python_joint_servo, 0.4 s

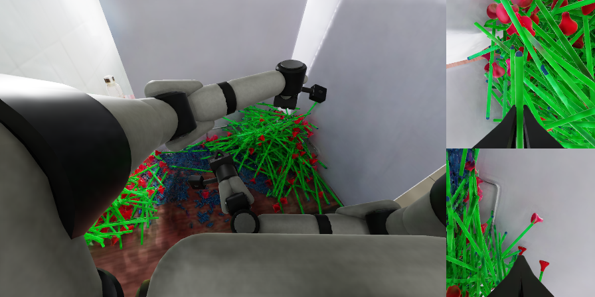R joints -20 24 -84 -108 -93 66 -21, 465 76 162, 96 25 -14, 6 29 96, 0. L joints -59 -3 -57 -77 -32 45 -62, 617 -153 243, 44 -22 -87, -84 24 -49, 5. Torso joints 600. Base. Camera 61 59 594, 70 0 -72, 1 -100 0
right.servo_j([-0.341, 0.416, -1.460, -1.891, -1.623, 1.158, -0.371])
right.gripper.move(0.000)
left.servo_j([-1.026, -0.051, -1.003, -1.352, -0.551, 0.787, -1.076])
left.gripper.move(0.005)
torso.move(0.600)
base.move(0.000, 0.000, 0.000)

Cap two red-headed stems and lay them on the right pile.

left.servo_j([-1.024, -0.051, -0.999, -1.347, -0.551, 0.789, -1.068])
left.gripper.move(0.000)
